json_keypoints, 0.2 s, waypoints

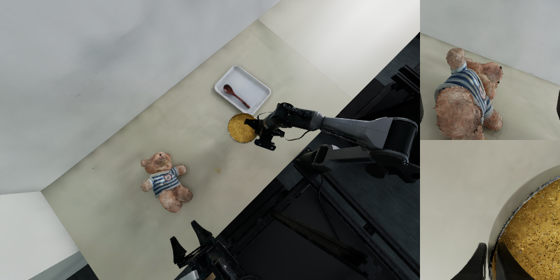R 253 -200 110, 6 5 -100, 89 45 7, 6. L 186 273 217, 98 -11 -13, -5 -91 42, 99. Camera 259 83 826, 16 -15 -98, -69 -73 0
{"right": {"points": [246.1, -205.6, 229.9, 241.7, -206.0, 109.2, 264.8, -194.2, 111.2]}, "left": {"points": [67.7, 286.4, 233.0, 183.1, 218.9, 242.1, 188.6, 327.1, 191.9]}}

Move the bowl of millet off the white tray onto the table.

{"right": {"points": [217.6, -179.5, 238.1, 223.6, -175.3, 117.9, 240.6, -165.1, 120.7]}}
